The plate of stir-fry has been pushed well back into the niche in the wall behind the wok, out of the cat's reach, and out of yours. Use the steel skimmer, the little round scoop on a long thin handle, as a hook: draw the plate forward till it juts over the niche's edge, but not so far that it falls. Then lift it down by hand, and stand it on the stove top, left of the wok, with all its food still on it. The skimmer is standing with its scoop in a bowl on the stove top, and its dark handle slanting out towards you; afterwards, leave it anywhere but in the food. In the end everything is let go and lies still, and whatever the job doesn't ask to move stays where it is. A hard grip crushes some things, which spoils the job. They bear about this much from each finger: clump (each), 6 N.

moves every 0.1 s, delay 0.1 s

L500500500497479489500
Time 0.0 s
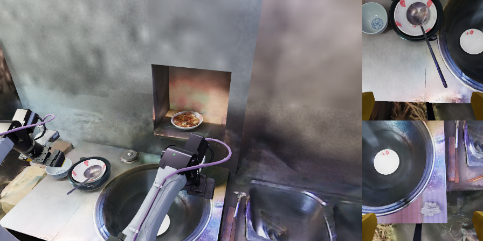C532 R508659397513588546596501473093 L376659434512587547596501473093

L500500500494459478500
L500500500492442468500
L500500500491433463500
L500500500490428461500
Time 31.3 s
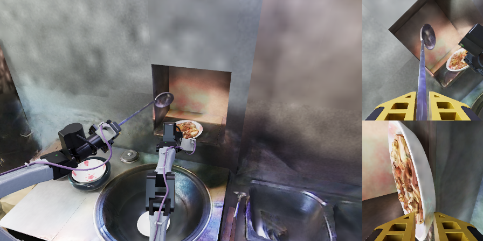C532 R499687512526542587487591460014 L438632453553495585565566463008

R501500500500500500494 L474539488483490496493
L469544486481488496493
R500498501 L478542492483490498493
R500498501500500500492 L477541494483489498493
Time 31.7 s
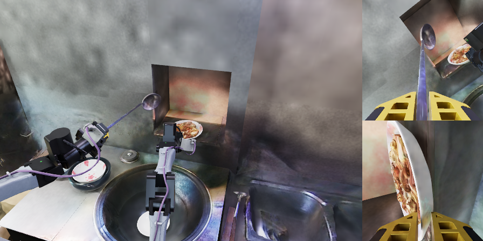C532 R499688512526542587487591460009 L428632446545497589574557464008

R500497501500500500492 L474542495483487498493
R500497501500500500493 L470546494482486498493
R500497500 L464545495482484498493
R500497500 L462543498482483497493
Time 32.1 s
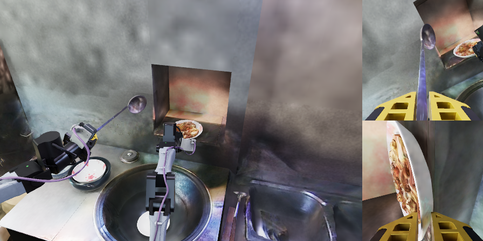C532 R499688512526542587487591460008 L418633441535501594582548469008

R500497499 L466543501482484498493
R499495499501500500493 L464546504481482498493
R499493498503500500493 L460546505480480497493
R500493498503500500493 L468543506482483499493
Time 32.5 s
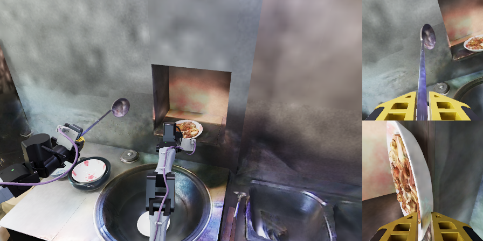C532 R499688512526542587487591460008 L407634438523507597589538476008

R500491498503500499493 L466539506481482497493
R500488496503500499493 L464534505481480496493
R499485495 L460530506480478494493
R500483495 L458527506479476493493
